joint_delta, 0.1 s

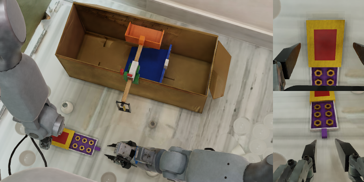R joints -18 68 -93 76 41 9 -1, 215 125 49, -2 77 -64, 100 2 0, 31. L joints -20 -65 145 -102 110 -18 19, 214 335 60, 0 15 -99, 100 0 0, 82. Camera 110 -14 1211, 29 9 -95, 30 -95 0

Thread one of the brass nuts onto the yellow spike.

R542467499528502515447501 L498520509504564587480458
